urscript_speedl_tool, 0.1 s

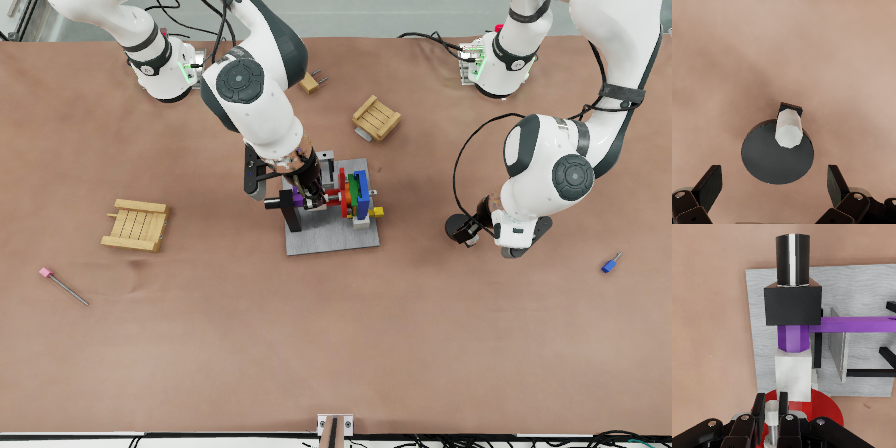R -49 718 327, 23 97 -5, -8 8 99, 15. L 312 837 305, -12 98 13, -76 0 -65, 89. Camera 932, -2 94 34, 100 2 0

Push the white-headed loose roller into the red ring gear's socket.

speedl(in_tool([-0.009, 0.000, -0.002, 0.00, 0.00, 0.00]), a=5) # right
rq_move(255) # right
speedl(in_tool([0.000, 0.000, 0.000, 0.00, 0.00, 0.00]), a=5) # left
rq_move(2) # left
